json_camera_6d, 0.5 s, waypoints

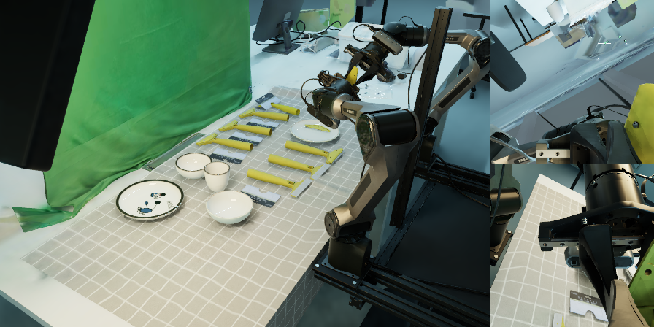R 296 -237 1200, -62 64 -46, -76 -63 14, 28. L 279 -216 1210, 42 -35 83, -76 -64 12, 26. Camera 746, 0 -86 -52
{"right": {"position": [0.296, -0.237, 1.200], "rotation": [0.201, -0.437, -0.876, -0.762, -0.632, 0.141], "gripper": 0.028}, "left": {"position": [0.279, -0.216, 1.210], "rotation": [-0.494, 0.683, 0.538, -0.759, -0.641, 0.116], "gripper": 0.026}}

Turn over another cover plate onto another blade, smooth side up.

{"right": {"position": [0.296, -0.237, 1.200], "rotation": [0.201, -0.437, -0.876, -0.762, -0.632, 0.141], "gripper": 0.021}, "left": {"position": [0.283, -0.219, 1.210], "rotation": [-0.491, 0.681, 0.543, -0.756, -0.643, 0.122], "gripper": 0.038}}
